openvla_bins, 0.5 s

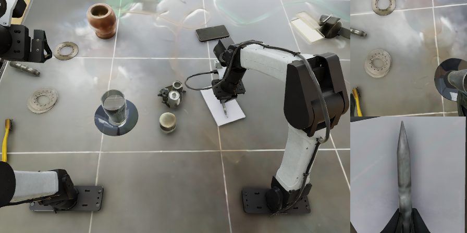R 176 -61 827, -4 47 88, 99 -13 11, 10. L -346 -150 518, -4 -4 100, 100 5 5, 98. Camera 720, 4 -46 -89

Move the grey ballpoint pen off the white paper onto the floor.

125 106 94 135 126 130 0 128 128 128 128 128 128 255
